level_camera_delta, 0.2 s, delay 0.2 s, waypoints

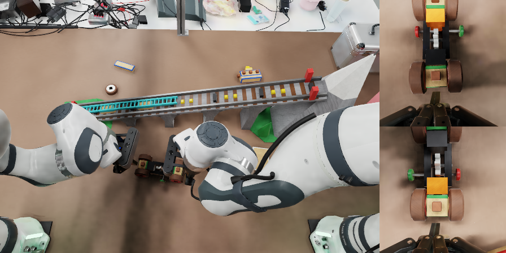R 16 801 216, -14 99 1, 15 1 99, 0. L -186 804 251, 32 95 -5, -18 1 -98, 0. Camera 847, 2 89 45, 100 -3 0

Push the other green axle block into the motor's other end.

R473505508501501500501 L521504496500498502499
